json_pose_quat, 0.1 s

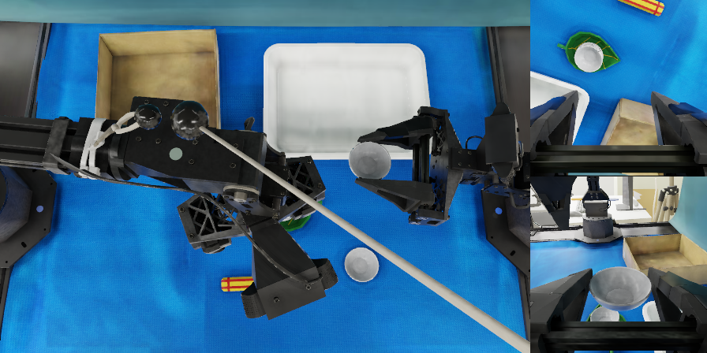R 30 -129 209, 10 99 -1, 99 -10 -1, 53. L -51 17 233, 0 -2 -100, -38 92 -2, 69. Camera -167 5 798, 28 0 -96, 2 -100 0
{"right": {"position": [0.030, -0.129, 0.209], "rotation": [0.477, -0.530, -0.472, -0.519], "gripper": 0.053}, "left": {"position": [-0.051, 0.017, 0.233], "rotation": [0.001, 0.195, -0.981, 0.010], "gripper": 0.069}}

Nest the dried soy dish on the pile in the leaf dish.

{"right": {"position": [0.022, -0.096, 0.212], "rotation": [0.488, -0.519, -0.478, -0.514], "gripper": 0.012}, "left": {"position": [-0.028, 0.008, 0.235], "rotation": [0.000, 0.135, -0.991, 0.001], "gripper": 0.070}}
